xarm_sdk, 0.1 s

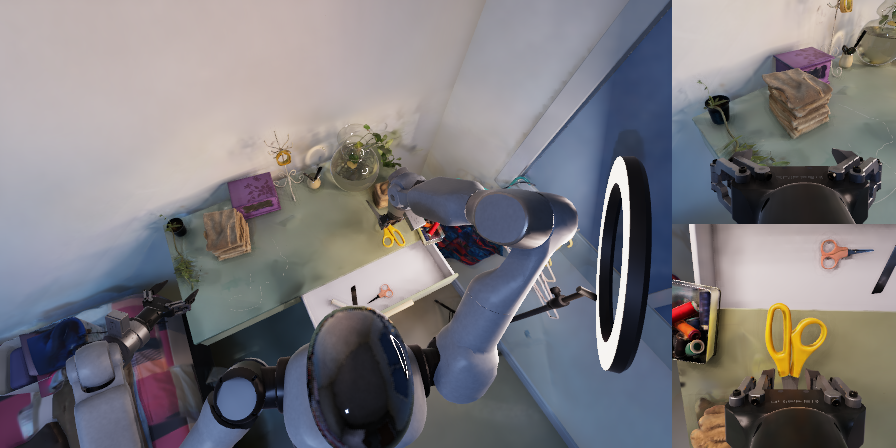R 464 -187 168, 13 5 -99, -36 93 0, 38. L 302 469 232, 77 -30 -56, -36 -93 1, 102. Camera -16 23 1170, 45 -3 -89, -9 -100 -1
right.set_servo_cartesian([463.9, -186.9, 168.4, 180.0, 8.3, -159.1])
right.set_gripper_position(319)
left.set_servo_cartesian([302.4, 468.8, 232.5, 178.8, -55.9, -19.8])
left.set_gripper_position(850)

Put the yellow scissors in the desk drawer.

right.set_servo_cartesian([463.5, -187.2, 169.6, 179.9, 8.4, -159.0])
right.set_gripper_position(0)
